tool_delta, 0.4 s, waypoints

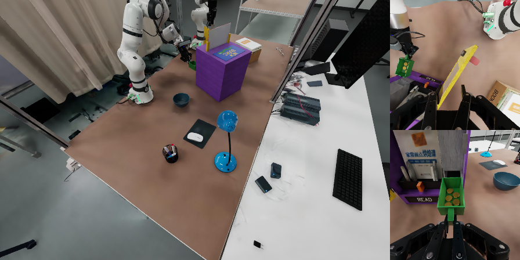R -54 720 1308, 48 64 -60, -78 -1 -63, 13. L 139 463 1502, 0 100 0, 51 0 86, 45. Camera 861, -1 81 59, 100 1 0

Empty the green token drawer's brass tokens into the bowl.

R500501501500499500487 L500500500500500500499
